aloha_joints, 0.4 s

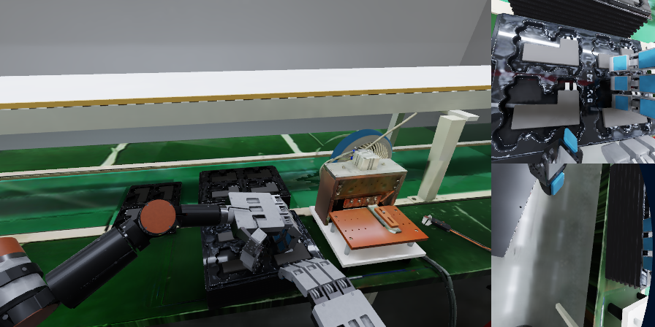R joints 87 -91 22 100 -93 -48 -97, 364 -124 53, 18 13 -98, -96 25 -14, 141, tips -102 -33 150, -163 -200 128, -134 -219 125, -105 -236 123. L joints -144 -100 -45 56 -76 -38 -120, 526 -39 108, 14 21 -97, 75 -66 -4, 78, tips -104 55 141, -121 149 144, -91 163 142, -60 173 139. Torso joints 385. Base. Camera 119 0 611, 87 0 -50, 1 -100 0
[-2.515, -1.739, -0.791, 0.972, -1.333, -0.663, -2.090, 0.53, -0.104, 0.055, 0.141, -0.121, 0.149, 0.144, -0.091, 0.163, 0.142, -0.060, 0.173, 0.139, 1.518, -1.584, 0.392, 1.741, -1.628, -0.830, -1.696, 0.99, -0.102, -0.033, 0.150, -0.163, -0.200, 0.128, -0.134, -0.219, 0.125, -0.105, -0.236, 0.123, 0.385, 0.000, 0.000, 0.000]

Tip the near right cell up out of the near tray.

[-2.523, -1.737, -0.786, 0.982, -1.323, -0.664, -2.113, 0.53, -0.103, 0.054, 0.142, -0.121, 0.149, 0.144, -0.091, 0.162, 0.142, -0.060, 0.173, 0.139, 1.518, -1.584, 0.392, 1.741, -1.628, -0.830, -1.696, 1.00, -0.102, -0.034, 0.150, -0.163, -0.199, 0.128, -0.134, -0.218, 0.125, -0.105, -0.236, 0.123, 0.385, 0.000, 0.000, 0.001]
